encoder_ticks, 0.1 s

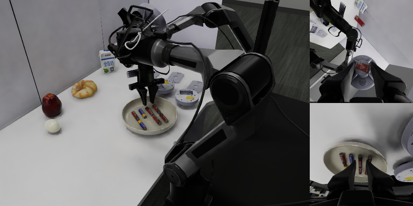R joints 38 131 -98 19 65 57, 305 17 45, -20 22 -95, -46 -88 -11, 24. L joints -9 62 -50 -84 53 -41, 259 92 377, 45 -88 -17, 69 22 70, 43. Camera -159 683 651, 43 -67 -60, -84 -54 -1
2477,3539,934,2265,2788,2691,24,1951,2751,1482,1094,2647,1582,43

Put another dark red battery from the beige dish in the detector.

2478,3552,951,2272,2750,2681,25,1951,2751,1482,1094,2647,1582,20
